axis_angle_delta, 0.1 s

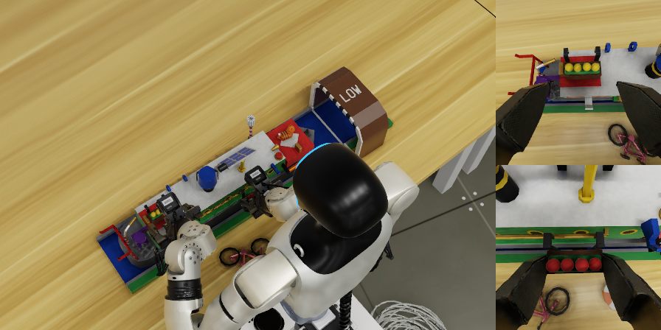R 233 -25 96, 60 -3 -80, -4 -100 1, 54. L 279 162 158, 71 -4 -70, -7 -100 -1, 70. Camera -308 417 1554, 37 -29 -88, -62 -79 0

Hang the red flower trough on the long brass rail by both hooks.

right position: 0.0 0.0 0.0; rotation: 0.21 -0.27 -0.94 0.1; gripper: 4.3
left position: 0.2 0.0 0.5; rotation: -0.71 -0.60 0.37 1.5; gripper: 7.0
